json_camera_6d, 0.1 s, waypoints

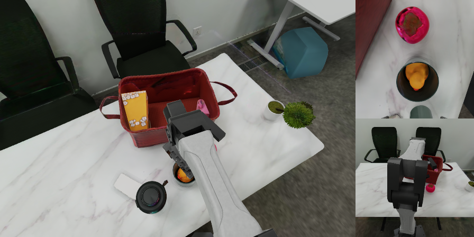R 7 149 612, 12 41 90, 65 66 -39, 74. Camera 775, 0 -51 -86
{"arm": {"position": [0.007, 0.149, 0.612], "rotation": [0.753, -0.632, 0.183, 0.646, 0.658, -0.387], "gripper": 0.074}}

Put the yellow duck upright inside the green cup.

{"arm": {"position": [0.009, 0.147, 0.601], "rotation": [0.766, -0.622, 0.163, 0.631, 0.677, -0.380], "gripper": 0.074}}
